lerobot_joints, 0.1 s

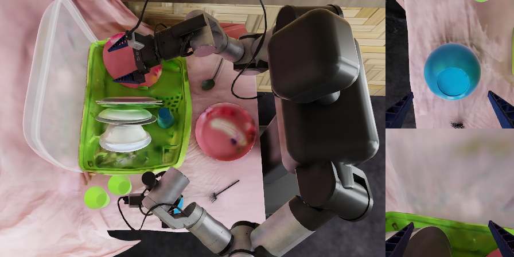R joints -25 -13 -8 -130 -17 71 -88, 539 -209 326, 96 17 -25, 17 -99 -2, 103. L joints -46 37 -23 -98 47 109 50, 408 191 113, 12 -1 -99, -2 -100 1, 103. Camera 320 284 1261, -1 -28 -96, -100 5 0
{"right_j1.pos": -25.3, "right_j2.pos": -13.3, "right_j3.pos": -8.4, "right_j4.pos": -129.5, "right_j5.pos": -17.2, "right_j6.pos": 70.6, "right_j7.pos": -87.7, "right_grip.pos": 100, "left_j1.pos": -46.4, "left_j2.pos": 36.7, "left_j3.pos": -22.6, "left_j4.pos": -97.6, "left_j5.pos": 47.4, "left_j6.pos": 108.8, "left_j7.pos": 50.4, "left_grip.pos": 100}

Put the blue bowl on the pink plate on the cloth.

{"right_j1.pos": -25.3, "right_j2.pos": -13.3, "right_j3.pos": -8.4, "right_j4.pos": -129.5, "right_j5.pos": -17.2, "right_j6.pos": 70.6, "right_j7.pos": -87.7, "right_grip.pos": 100, "left_j1.pos": -49.5, "left_j2.pos": 37.7, "left_j3.pos": -26.2, "left_j4.pos": -92.5, "left_j5.pos": 51.7, "left_j6.pos": 107.6, "left_j7.pos": 49.4, "left_grip.pos": 100}
